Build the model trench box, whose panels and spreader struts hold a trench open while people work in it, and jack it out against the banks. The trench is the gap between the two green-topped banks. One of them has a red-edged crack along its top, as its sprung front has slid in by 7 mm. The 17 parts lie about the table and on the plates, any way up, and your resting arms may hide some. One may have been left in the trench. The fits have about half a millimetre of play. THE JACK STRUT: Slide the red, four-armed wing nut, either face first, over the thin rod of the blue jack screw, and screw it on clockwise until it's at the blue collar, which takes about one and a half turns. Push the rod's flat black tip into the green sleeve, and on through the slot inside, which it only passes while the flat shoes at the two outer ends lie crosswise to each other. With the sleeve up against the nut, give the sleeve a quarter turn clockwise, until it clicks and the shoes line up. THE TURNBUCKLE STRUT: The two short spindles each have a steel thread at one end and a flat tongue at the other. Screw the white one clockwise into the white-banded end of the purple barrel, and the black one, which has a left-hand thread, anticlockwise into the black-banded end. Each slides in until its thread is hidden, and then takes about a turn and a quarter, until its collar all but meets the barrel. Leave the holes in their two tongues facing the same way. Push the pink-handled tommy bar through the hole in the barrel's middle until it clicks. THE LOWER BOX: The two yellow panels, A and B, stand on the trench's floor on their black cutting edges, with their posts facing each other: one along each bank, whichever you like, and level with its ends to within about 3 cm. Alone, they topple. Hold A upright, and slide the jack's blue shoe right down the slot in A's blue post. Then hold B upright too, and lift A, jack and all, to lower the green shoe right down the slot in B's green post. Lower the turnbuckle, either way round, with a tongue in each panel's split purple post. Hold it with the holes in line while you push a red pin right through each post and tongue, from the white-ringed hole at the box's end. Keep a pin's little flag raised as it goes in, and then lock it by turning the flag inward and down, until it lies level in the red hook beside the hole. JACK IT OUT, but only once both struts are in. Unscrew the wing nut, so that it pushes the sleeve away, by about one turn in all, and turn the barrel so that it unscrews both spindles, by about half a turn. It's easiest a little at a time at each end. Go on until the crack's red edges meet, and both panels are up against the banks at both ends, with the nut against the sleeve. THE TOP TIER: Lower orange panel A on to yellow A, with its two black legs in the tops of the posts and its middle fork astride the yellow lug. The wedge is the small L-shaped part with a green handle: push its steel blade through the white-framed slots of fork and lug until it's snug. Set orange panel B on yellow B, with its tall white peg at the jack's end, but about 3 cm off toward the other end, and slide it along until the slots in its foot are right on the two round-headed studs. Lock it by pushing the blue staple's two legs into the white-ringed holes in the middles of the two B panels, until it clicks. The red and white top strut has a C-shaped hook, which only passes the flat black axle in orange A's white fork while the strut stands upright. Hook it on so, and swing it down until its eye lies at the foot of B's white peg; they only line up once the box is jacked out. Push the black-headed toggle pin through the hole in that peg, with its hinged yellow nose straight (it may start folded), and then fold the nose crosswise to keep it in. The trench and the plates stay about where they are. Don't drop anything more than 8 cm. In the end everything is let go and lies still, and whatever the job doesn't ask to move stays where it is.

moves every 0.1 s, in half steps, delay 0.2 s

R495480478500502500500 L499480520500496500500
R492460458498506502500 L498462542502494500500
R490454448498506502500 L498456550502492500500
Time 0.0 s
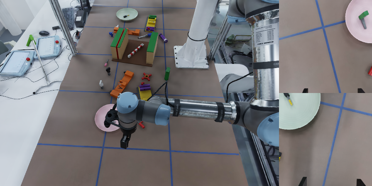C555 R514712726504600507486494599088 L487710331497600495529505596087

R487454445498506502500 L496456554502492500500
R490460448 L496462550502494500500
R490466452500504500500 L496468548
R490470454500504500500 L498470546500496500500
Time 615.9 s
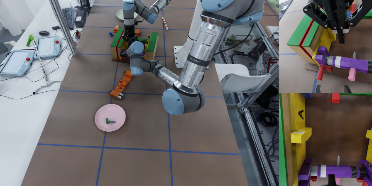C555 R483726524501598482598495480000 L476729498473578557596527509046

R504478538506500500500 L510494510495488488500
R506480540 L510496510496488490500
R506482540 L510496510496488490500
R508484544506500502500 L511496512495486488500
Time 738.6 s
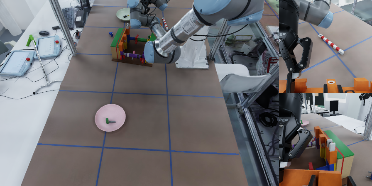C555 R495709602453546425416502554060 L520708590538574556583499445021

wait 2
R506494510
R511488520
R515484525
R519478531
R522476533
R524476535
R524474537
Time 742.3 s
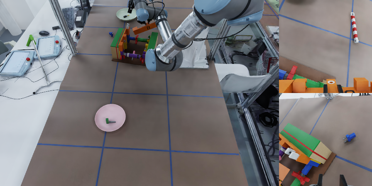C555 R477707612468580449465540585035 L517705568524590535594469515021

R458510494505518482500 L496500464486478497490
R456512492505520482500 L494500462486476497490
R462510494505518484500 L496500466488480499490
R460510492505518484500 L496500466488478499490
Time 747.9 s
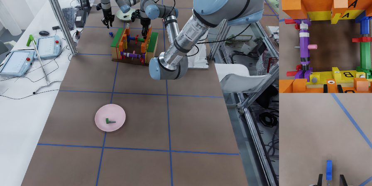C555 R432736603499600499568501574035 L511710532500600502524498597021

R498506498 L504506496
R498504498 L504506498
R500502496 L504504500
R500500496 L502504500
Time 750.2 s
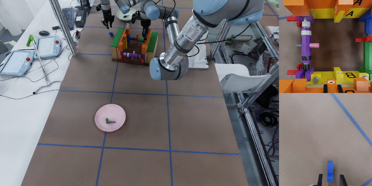C555 R431737603499600500569500572035 L512712531500600500522500598021

L502510500
L502510500
L502510500
L502510500
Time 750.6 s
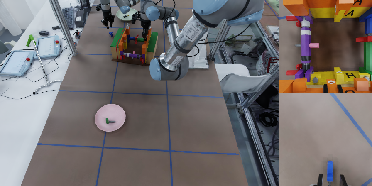C555 R431737603499600500569500572035 L512713531500600500522500598021

L502508500
L502508500
L502508500
L502510500
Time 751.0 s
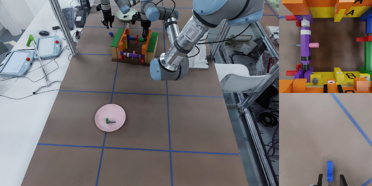C555 R431737603499600500569500572035 L512714531500600500522500598021

L502510500
L502510500
L502510500
L502510500
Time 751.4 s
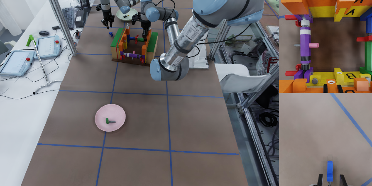C555 R431737603499600500569500572035 L512715531500600500522500598021

L502512500
L502510500
L502510500
L502508500
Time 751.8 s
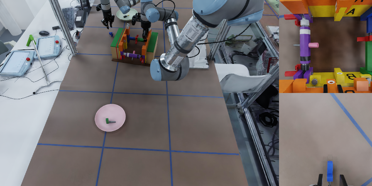C555 R431737603499600500569500572035 L512715531500600500522500598021

L502508500
L502510500
L502510500
L502510500
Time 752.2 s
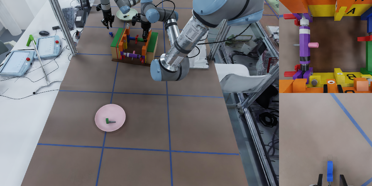C555 R431737603499600500569500572035 L512716531500600500522500598021

L502510500
L502508500
L502508500
L502510500
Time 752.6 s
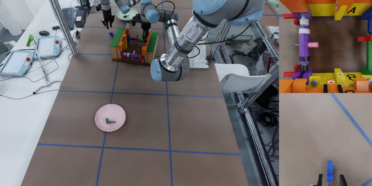C555 R431737603499600500569500572035 L512717531500600500522500598021

L502510500
L502510500
L502510500
L502510500
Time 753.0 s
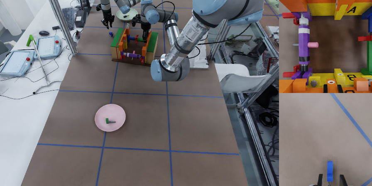C555 R431737603499600500569500572035 L512718531500600500522500598021

L502510500
L502510500
L502508500
L502508500
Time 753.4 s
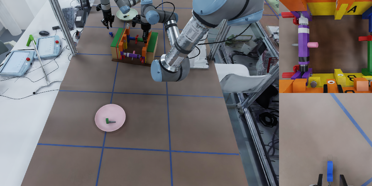C555 R431737603499600500569500572035 L512719531500600500521500598021

L502508500
L502508500
L502508500
L502506500
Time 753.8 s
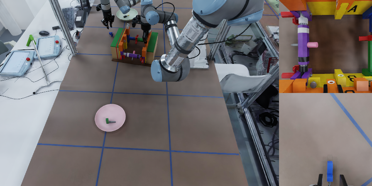C555 R431737603499600500569500572035 L512720531500600500521500598021

L502506500
L502504500
hold
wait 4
L500500500502500500490
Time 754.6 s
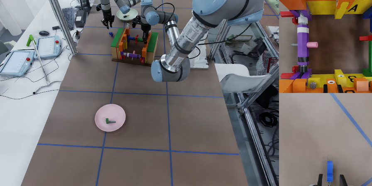C555 R431737603499600500569500572035 L512721531500600500521500598021

L500500502
L502500504
L502498506
L500500500
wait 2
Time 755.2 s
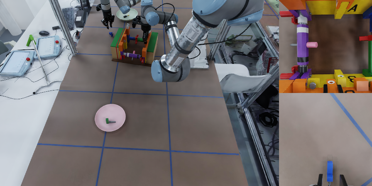C555 R431737603499600500569500572035 L513721531500600501521499598021

L500498498
L500496498
L500494498
L500494498
L498494498
L498494500
L498494502
L498494506
L498494506
L498494508
L498494510
L498496510
L498496508
L500496508
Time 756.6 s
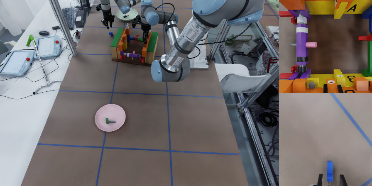C555 R431737603499600500569500572035 L513721532500600501521499598021

L500496510
L500496510
L501496512
L501494512
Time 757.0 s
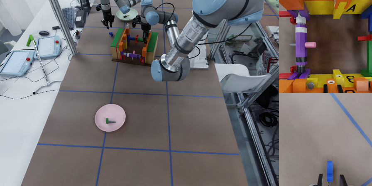C555 R431737603499600500569500572035 L513721532500600501521499598021

L501494512
L501494512
L498496508
L498496508
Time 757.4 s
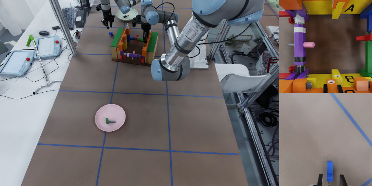C555 R431737603499600500569500572035 L513721533500600501521499598021

L498496508
L500496510
L501494512
L501494512
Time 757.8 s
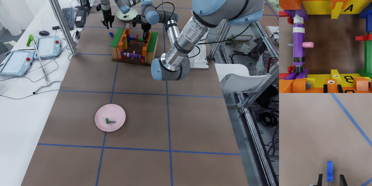C555 R431737603499600500569500572035 L513721534500600501521499598021

L503494512
L500500500
L500500500
hold
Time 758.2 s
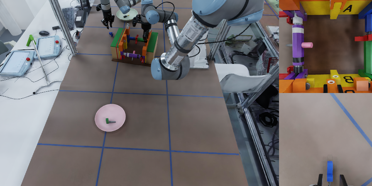C555 R431737603499600500569500572035 L513721535500600501521499598021

hold
hold
hold
L502498498
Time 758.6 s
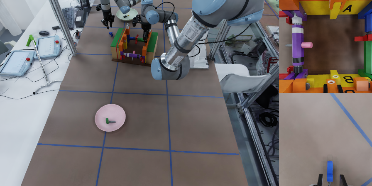C555 R431737603499600500569500572035 L513721535500600501521499598021

hold
L502498500
L502498504
L502500506
L502500508
L502500508
L502500510
L503498512
L503498512
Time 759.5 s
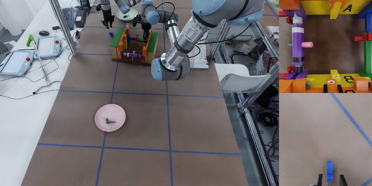C555 R431737603499600500569500572035 L513721535500600501521499598021

L502498510
L502500510
L503500512
L503500512
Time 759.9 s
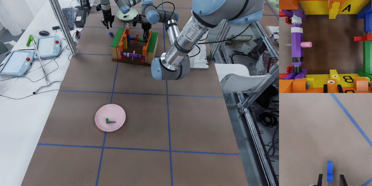C555 R431737603499600500569500572035 L514721536500600501521499598021

L503500514
L503500514
L503500512
L503498512
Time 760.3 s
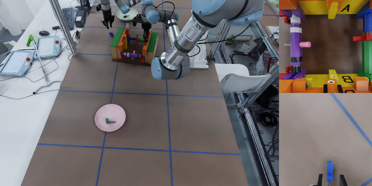C555 R431737603499600500569500572035 L514721536500600501521499598021

L503498512
L502498510
L502498510
L502498510
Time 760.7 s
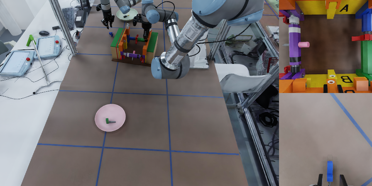C555 R431737603499600500569500572035 L514721537500600501521499598021

L502500510
L502500508
L502500508
L502500506
L502500506
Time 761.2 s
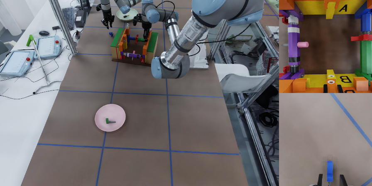C555 R431737603499600500569500572035 L514721538500600501521499598021

L502498506
L502498506
L502498504
L500500506
L500500506
L500500508
L500500508
L500498508
L500498508
L500498508
L500500500
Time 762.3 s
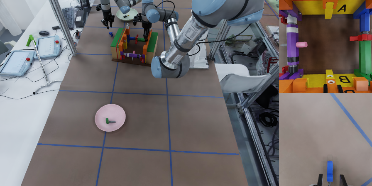C555 R431737603499600500569500572035 L514721539500600501521499598021

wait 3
L500500500500500500519
L500500500500500500519
L500500500500500500519
L500500500500500500519
L500500500500500500518
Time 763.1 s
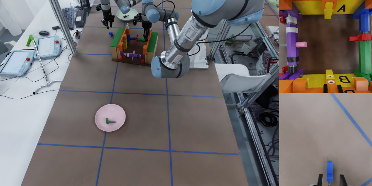C555 R431737603499600500569500572035 L514721539500600501521499598021

hold
hold
hold
hold
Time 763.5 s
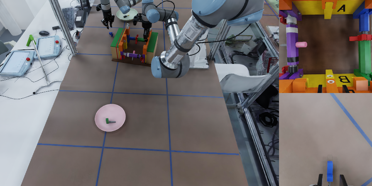C555 R431737603499600500569500572035 L514721539500600501521499598040

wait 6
L500484500
L500468500
L500430500
L498392500
L492402490498504500500
L487422479494510500500
L483448469492514500500
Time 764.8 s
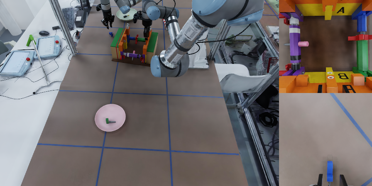C555 R431737603499600500569500572035 L515716539500600501521499598040

L482468465490516500500
L480478461490516498500
L480486459492514498500
L478488457492514498500
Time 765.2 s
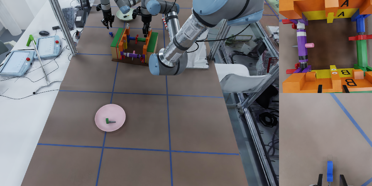C555 R431737603499600500569500572035 L513708536500600498525502597040

L478490457492514498500
L478494453492514498500
L476494453490514498500
L476494453490514498500
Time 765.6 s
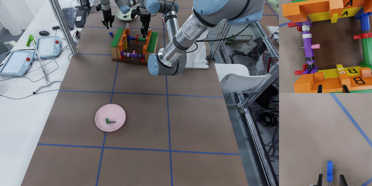C555 R431737603499600500569500572035 L511706531501600494531505595040

L480494459492512498500
L480496459494510498500
L480496459494510498500
L478498457494510498500
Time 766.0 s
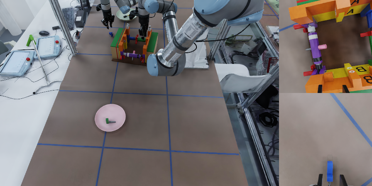C555 R431737603499600500569500572035 L509706526501600490537509592040

L478498455494510498500
L478498453492512498500
L478498453492512498500
L478498453492512498500
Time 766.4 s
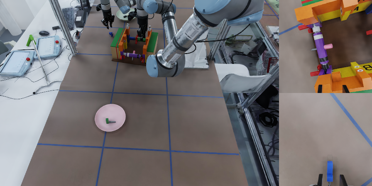C555 R431737603499600500569500572035 L506706520502599487542511590040

L478498457494510498500
L478498457494510498500
L478498457494508498500
L478500455494508498500
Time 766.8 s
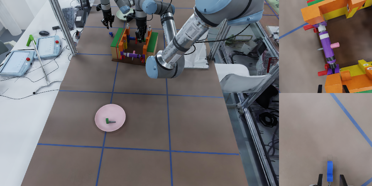C555 R431737603499600500569500572035 L504706515502599484546513588040

L478500455494510498500
L478500453494510498500
L478500453494510498500
L476500453494510498500
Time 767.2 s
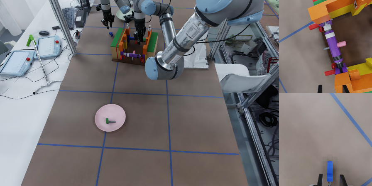C555 R431737603499600500569500572035 L502706510502598481550515586040

L478500457494508498500
L478500457494508498500
L478500457494508498500
L478500457494508498500
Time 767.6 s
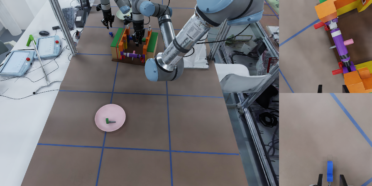C555 R431737603499600500569500572035 L499706505502598479553517583040

L478500455496508498500
L478500453496508498500
L476502453496508498500
L478502453494510498500
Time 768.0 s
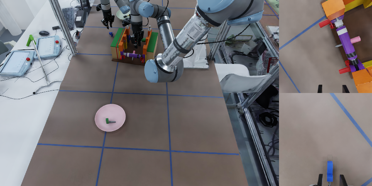C555 R431737603499600500569500572035 L497706500502597476556518581040

L480502457494508498500
L480502457494508498500
L478502457494508498500
L478502455496508498500
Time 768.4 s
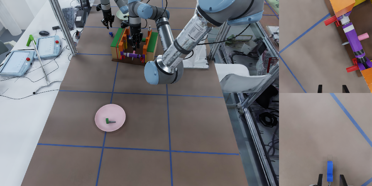C555 R431737603499600500569500572035 L495707494503597474559519578040

L476502455496508498500
L476502453496508498500
L476502453494508498500
L476502453494508498500
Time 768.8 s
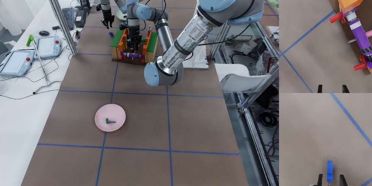C555 R431737603499600500569500572035 L493707490503596472562520576040

L478502457494508498500
L478502457494508498500
L480502457496508496500
L478504455496508496500
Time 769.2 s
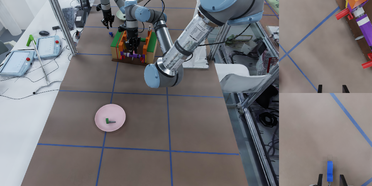C555 R431737603499600500569500572035 L490708484503595470565521573040

L478504453496508496500
L478504453494506496500
L478506453494506498500
L478506453494506498500
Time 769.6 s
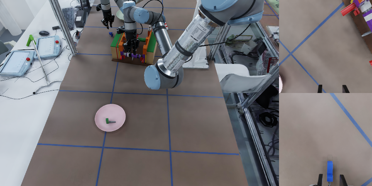C555 R431737603499600500569500572035 L488708479503595468568522570040

L478504457494506498500
L478504457494508498500
L478504457496508496500
L478506455496508496500
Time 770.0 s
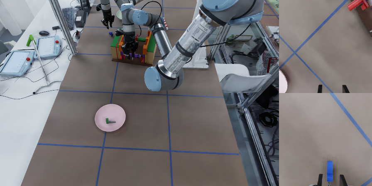C555 R431737603499600500569500572035 L485709474503594466570523568040

L478506453496508496500
L478506453494508496500
L476506453494506496500
L476506453494506498500
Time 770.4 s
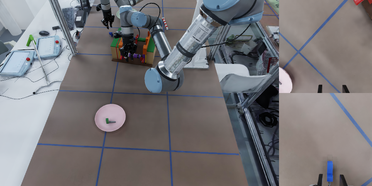C555 R431737603499600500569500572035 L483710469503593464573523565040

L478506457496506498500
L478506457496506498500
L478506457496506498500
L478506455496508496500
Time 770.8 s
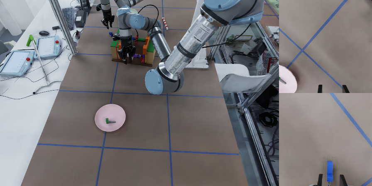C555 R431737603499600500569500572035 L481711464503592462575523562040

L478506453494508496500
L478508453494508496500
L476508453494508496500
L476508453494508496500
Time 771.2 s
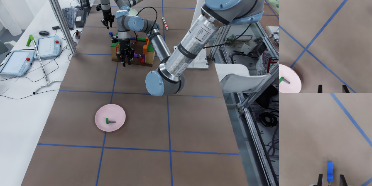C555 R431737603499600500569500572035 L479712458504591460577523560040

L478506457496506498500
L478506457496506498500
L478506457496506498500
L478508455496506496500
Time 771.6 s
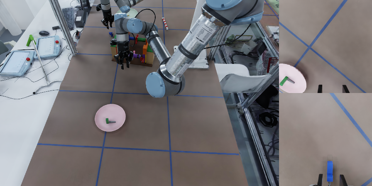C555 R431737603499600500569500572035 L476713453504590458579523556040

L478508453494506496500
L478508453494508496500
L478508453494508496500
L478508453494508496500
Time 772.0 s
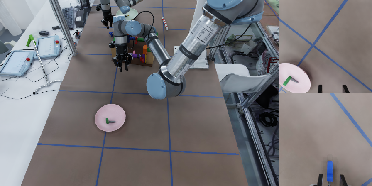C555 R431737603499600500569500572035 L474714449504590456581523554040

L480508457496506496500
L480508457496506496500
L478508457496506496500
L478508455496506496500
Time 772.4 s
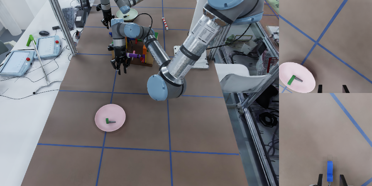C555 R431737603499600500569500572035 L472715443504588454583523551040

L478508455494508496500
L478510453494508496500
L478510453494508496500
L478510453494508496500
